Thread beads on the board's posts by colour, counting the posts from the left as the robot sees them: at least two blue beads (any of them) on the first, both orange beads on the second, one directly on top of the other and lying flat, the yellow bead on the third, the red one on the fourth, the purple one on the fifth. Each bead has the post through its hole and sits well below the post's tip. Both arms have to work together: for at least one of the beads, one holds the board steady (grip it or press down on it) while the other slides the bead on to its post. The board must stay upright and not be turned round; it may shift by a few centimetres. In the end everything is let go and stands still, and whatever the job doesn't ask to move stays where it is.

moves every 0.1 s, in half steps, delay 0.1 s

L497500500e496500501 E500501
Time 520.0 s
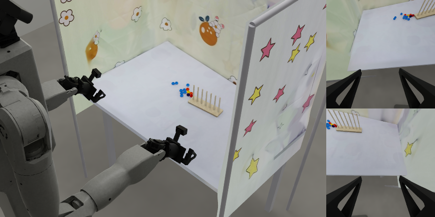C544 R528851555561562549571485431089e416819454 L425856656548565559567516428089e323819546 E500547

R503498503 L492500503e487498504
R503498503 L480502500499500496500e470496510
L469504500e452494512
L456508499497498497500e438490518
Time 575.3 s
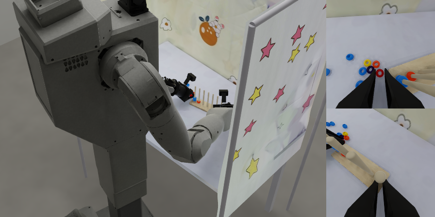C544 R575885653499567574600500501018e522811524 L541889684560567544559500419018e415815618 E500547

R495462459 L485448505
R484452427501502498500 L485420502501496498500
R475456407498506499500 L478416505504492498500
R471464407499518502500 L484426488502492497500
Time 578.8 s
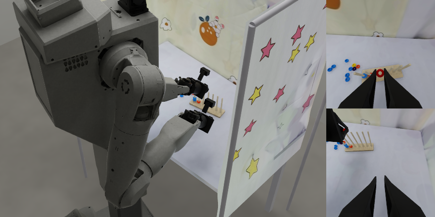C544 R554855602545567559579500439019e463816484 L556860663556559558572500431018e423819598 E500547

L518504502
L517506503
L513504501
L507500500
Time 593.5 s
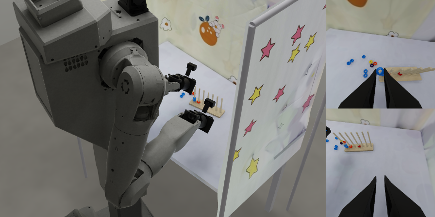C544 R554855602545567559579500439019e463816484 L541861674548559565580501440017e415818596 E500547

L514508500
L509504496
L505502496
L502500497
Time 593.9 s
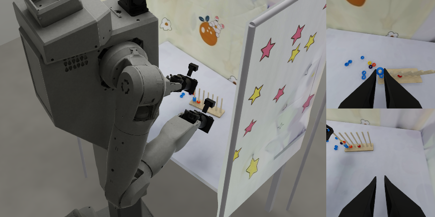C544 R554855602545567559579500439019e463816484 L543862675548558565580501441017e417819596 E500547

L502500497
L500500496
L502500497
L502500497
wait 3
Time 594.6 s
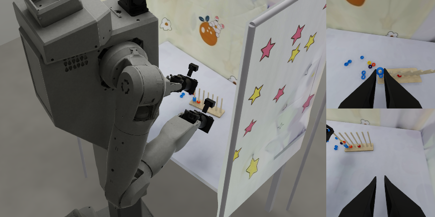C544 R554855602545567559579500439019e463816484 L543862674548558565580500440017e417819596 E500547

hold
L493496496
L487492494
L484492492
L484498495
L494508499
L503510502
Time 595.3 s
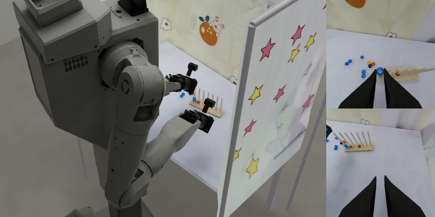C544 R554855602545567559579500439019e463816484 L542860673549558565580500440017e416819595 E500547

L509510505
L510510506
L510504504
L503500502
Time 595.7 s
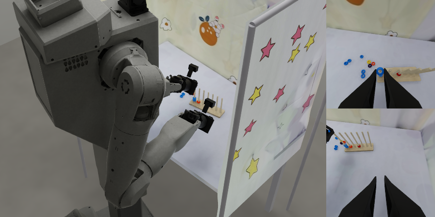C544 R554855602545567559579500439019e463816484 L543862673548559565580500440017e417819596 E500547

hold
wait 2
L499508502
L499514502
L497530501
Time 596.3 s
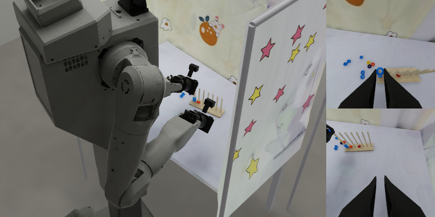C544 R554855602545567559579500439019e463816484 L543862673548558565580500440017e417819596 E500547

L500538500
L500548500
L500548500
L502542501
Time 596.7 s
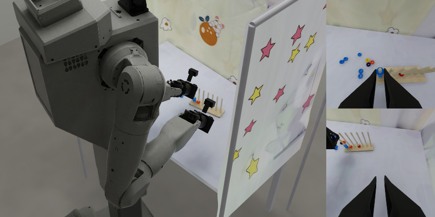C544 R554855602545567559579500439019e463816484 L543870673548558565580500440017e418819596 E500547

L502526501
L503520502
L502518501
L502520501
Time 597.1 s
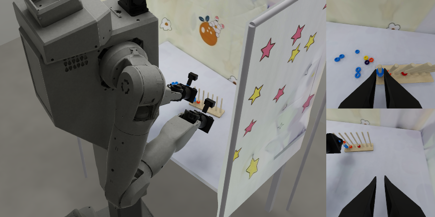C544 R554855602545567559579500439019e463816484 L543876673548559565580500440017e419819596 E500547

L502518501
L502516501
L502510501
L498504503500500500507
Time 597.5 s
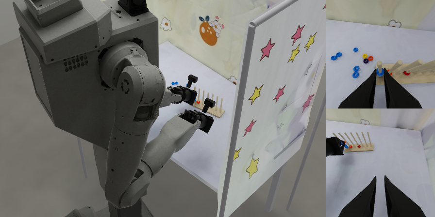C544 R554855602545567559579500439019e463816484 L543879673548559565580500440017e420819597 E500547

L494502506500500500507
L496500507500500500505
L497500505
hold
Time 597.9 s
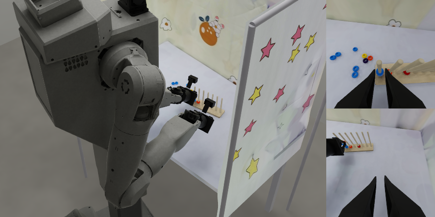C544 R554855602545567559579500439019e463816484 L543879673548559565580500440023e420819596 E500547

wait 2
L483492485
L470484469
L457480485496504502500
L447490510493510507500
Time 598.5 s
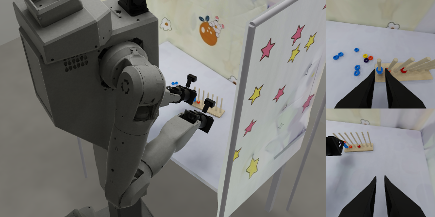C544 R554855602545567559579500439019e463816484 L541876671549558565580499440023e417819596 E500547

L467502546492516509500
L485510566495516509500
L500512561496514507500
L505502538499506502500
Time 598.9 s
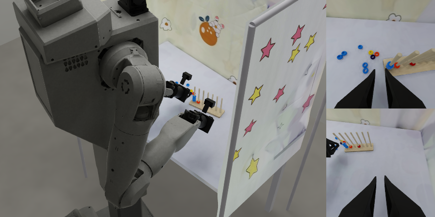C544 R554855602545567559579500439019e463816484 L535878676552565555573500432023e410817602 E500547

L509508524499504502500
L512518515
L510522514498504503500
L511512516
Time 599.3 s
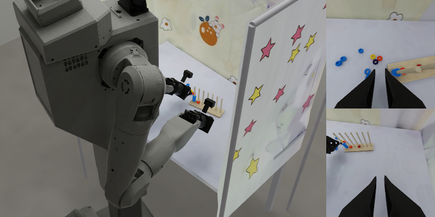C544 R554855602545567559579500439019e463816484 L536881681553566553571500429023e412817607 E500547

L508508517
L507508511500502500500
L507510504
L505512503
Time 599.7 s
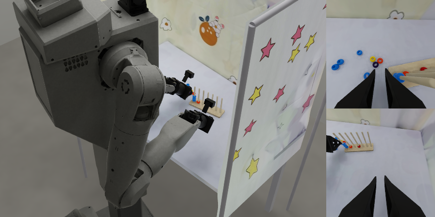C544 R554855602545567559579500439019e463816484 L538883683553567552570501428023e414817610 E500547

L506514501
L504508500
L504502500
L504498500
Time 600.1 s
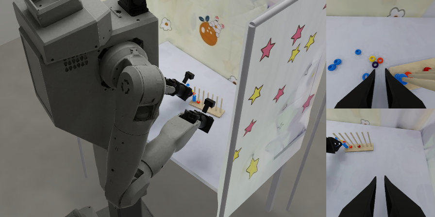C544 R554855602545567559579500439019e463816484 L538885684553567552570501428023e415817610 E500547

L504498500
hold
hold
hold
hold
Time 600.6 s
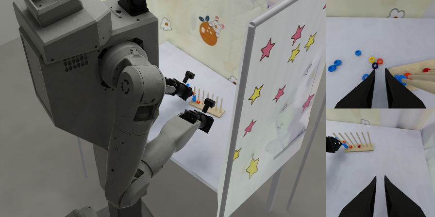C544 R554855602545567559579500439019e463816484 L538885684553567552570501428023e416817610 E500547

hold
L500508500
L501518503
L499524502
L500522500
L497512505
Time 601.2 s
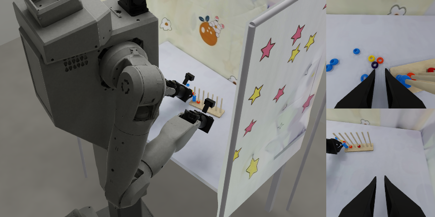C544 R554855602545567559579500439019e463816484 L538888684553567552570501428023e417817610 E500547

L492504509
L490500513
L487500513
L483502516
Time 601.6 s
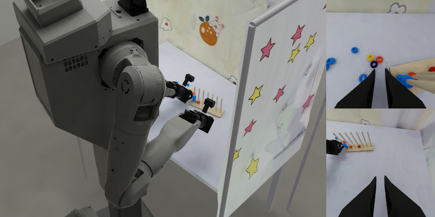C544 R554855602545567559579500439019e463816484 L538889684554567552569500428023e417817611 E500547

L482500517
L487500513
L491502506
L493502503
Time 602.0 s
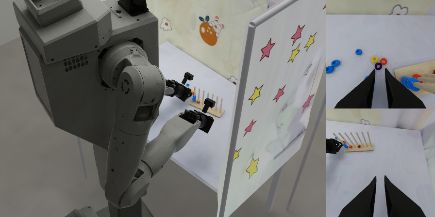C544 R554855602545567559579500439019e463816484 L537888686554566552569501428023e416817612 E500547

L493502503
L493502503
L493502503
L493502503
L496502502
hold
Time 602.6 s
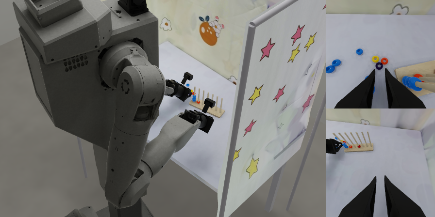C544 R554855602545567559579500439019e463816484 L537889687554566552569501428023e416817612 E500547

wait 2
L507500504
L513500510
L518502513
L520504513
L515502507499500502493
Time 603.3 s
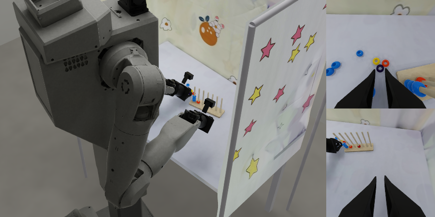C544 R554855602545567559579500439019e463816484 L538889689553566552570501428023e417817613 E500547

L508500503499500502493
L506500499
L504500498
L504500498
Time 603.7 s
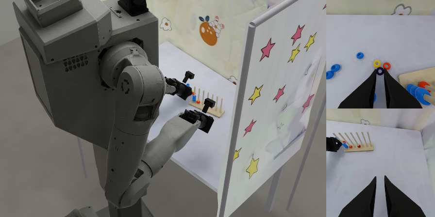C544 R554855602545567559579500439019e463816484 L539889690553567552570501428018e418817614 E500547

L505500496
L498468499
L493436500
L493406496503502495500
L487402494506500494500
L489410477505500496500
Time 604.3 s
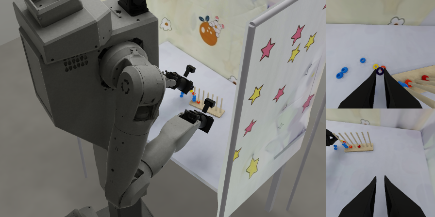C544 R554855602545567559579500439019e463816484 L539876689554566552569500428018e415816613 E500547

L499412460503502495500
L516420444503502495500
L527430434505502496500
L536452426503502495500
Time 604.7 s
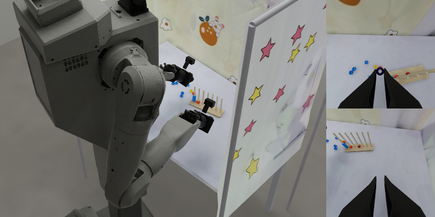C544 R554855602545567559579500439019e463816484 L540860683555563555570501428018e410816610 E500547

L538466427
L529476445502500497500
L533486447504500498500
L539492444505500496500
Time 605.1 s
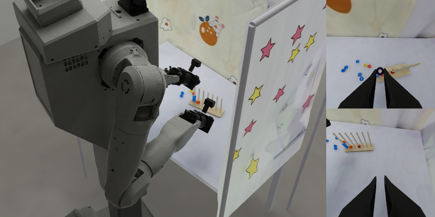C544 R554855602545567559579500439019e463816484 L546854670557561555569500427018e413818603 E500547

L539494444
L538504458
L533512478
L526514488
